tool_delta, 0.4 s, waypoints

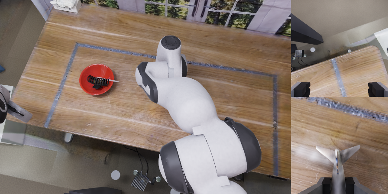R 82 946 462, -2 100 3, 99 2 11, 16. L -487 801 254, 1 100 0, -86 1 51, 74. Camera 1022, 0 94 35, 100 0 0

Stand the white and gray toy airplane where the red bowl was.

R491501485498497501495 L500500500500500500500
